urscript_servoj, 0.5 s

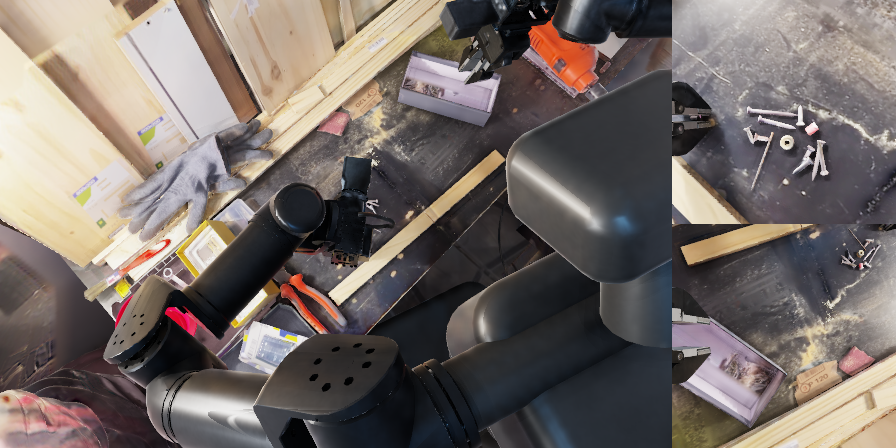R joints -55 -57 70 -119 -13 61 57, 415 -205 145, 4 26 -97, 99 -14 0, 20. L joints -34 42 -70 -108 119 61 72, 243 123 14, 1 -1 -100, -56 -83 0, 6. Camera 63 232 956, 24 -12 -96, -44 -90 0
servoj([-0.9603, -0.9915, 1.2229, -2.0693, -0.2337, 1.0660, 0.9941]) # right
rq_move(208) # right
servoj([-0.5909, 0.7360, -1.2260, -1.8872, 2.0762, 1.0655, 1.2594]) # left
rq_move(242) # left

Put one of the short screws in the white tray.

rq_move(210) # right
servoj([-0.5812, 0.8330, -1.1809, -2.0313, 2.0765, 1.0489, 1.2510]) # left
rq_move(255) # left
